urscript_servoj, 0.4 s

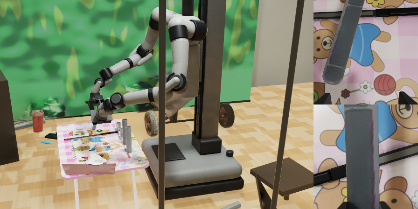R joints -16 31 -34 -90 -24 30 -61, 508 -124 106, 5 35 -94, 98 -18 -2, 18. L joints -9 30 -27 -91 -10 9 -61, 499 45 144, 5 -71 -70, -100 -7 0, 45. Torso joints 329. Base. Camera 622 1759 857, -22 -91 -34, -97 24 0
servoj([-0.2707, 0.5425, -0.5972, -1.5663, -0.4271, 0.5162, -1.0721]) # right
rq_move(203) # right
servoj([-0.1608, 0.5242, -0.4780, -1.5865, -0.1804, 0.1571, -1.0680]) # left
rq_move(128) # left
set_torso([0.329])
set_base([0.000, 0.000, 0.0000])

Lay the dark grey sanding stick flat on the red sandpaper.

servoj([-0.3370, 0.5499, -0.6149, -1.4819, -0.4735, 0.2776, -1.1722]) # right
rq_move(255) # right
rq_move(130) # left
set_base([0.000, 0.000, -0.0001])
